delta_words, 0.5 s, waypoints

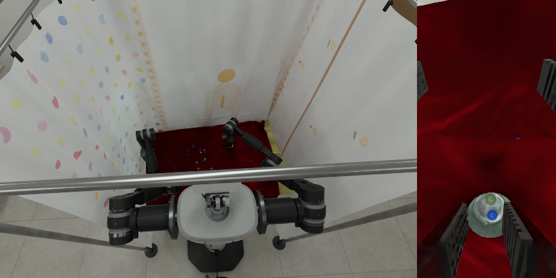R 120 1355 760, -6 100 2, 15 -1 99, 26. L -433 1307 634, 0 100 1, -1 -1 100, 80. Camera 1429, -2 86 51, 100 2 0

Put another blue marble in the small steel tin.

R left 103 down 8 near 50 tipaway 9 cw 14 tipleft 30 open 3 L left 2 away 1 tipaway 0
